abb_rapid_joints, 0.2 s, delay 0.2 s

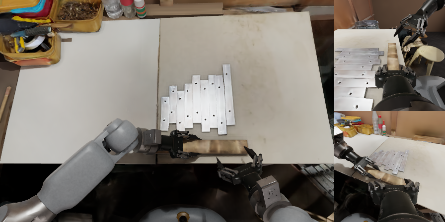R joints -48 26 -36 127 70 -20 41, 396 -151 82, 66 26 -70, 37 -93 1, 93. L joints 37 -55 28 -80 -19 10 48, 423 -58 18, 1 -82 -58, -100 -1 -1, 48. Camera 303 5 862, 28 6 -96, 2 -100 -6
T_ROB_R: MoveAbsJ [-47.6,25.6,-36.4,127.0,69.5,-20.0,41.1], vmax, fine, tool0;
T_ROB_R: g_MoveTo 92.9;
T_ROB_L: MoveAbsJ [36.8,-55.0,27.8,-80.5,-18.8,10.0,48.3], vmax, fine, tool0;
T_ROB_L: g_MoveTo 47.8;

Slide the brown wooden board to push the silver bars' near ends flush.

T_ROB_R: MoveAbsJ [-51.8,38.6,-37.9,129.4,74.2,-21.0,64.2], vmax, fine, tool0;
T_ROB_R: g_MoveTo 99.7;
T_ROB_L: MoveAbsJ [36.8,-54.5,27.5,-81.0,-19.4,10.2,48.8], vmax, fine, tool0;
T_ROB_L: g_MoveTo 72.4;
